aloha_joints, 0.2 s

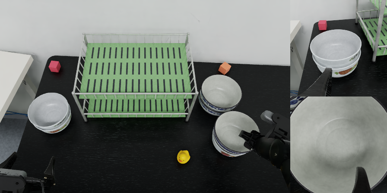R joints -13 64 -35 0 36 17, 253 -359 160, 45 -10 -89, -48 -86 -14, 41. L joints -3 -3 3 -5 20 3, 180 285 200, 95 -4 -30, -7 -99 -9, 100. Camera -12 -17 859, 52 0 -85, 1 -100 1
[-0.051, -0.050, 0.050, -0.080, 0.345, 0.048, 1.00, -0.222, 1.122, -0.608, -0.004, 0.623, 0.305, 0.41]

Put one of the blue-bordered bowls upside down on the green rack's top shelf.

[-0.051, -0.050, 0.050, -0.080, 0.345, 0.048, 1.00, -0.290, 1.156, -0.575, 0.051, 0.511, 0.176, 0.41]
